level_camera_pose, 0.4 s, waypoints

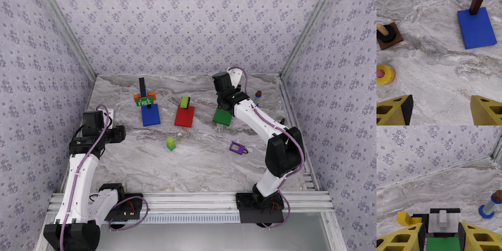R 190 724 633, 30 49 82, 94 2 -35, 29. L -315 757 418, -2 77 64, 100 0 3, 53. Camera 957, -1 86 50, 100 1 0
R548681408530549582594502465029 L421689355498577564600500503053

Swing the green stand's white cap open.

R548683407530549582594501465030 L421689354498577564600500503054
